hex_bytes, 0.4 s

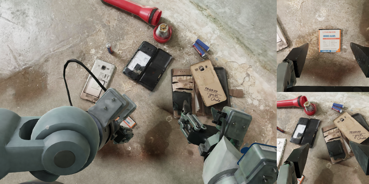R 129 517 77, -3 72 69, 95 23 -20, 66. L -55 631 58, 18 97 18, 72 0 -69, 66. Camera 706, -1 98 21, 100 1 0

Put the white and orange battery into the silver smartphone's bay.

8007E68228137E38025B97E08598497FF8008005C1
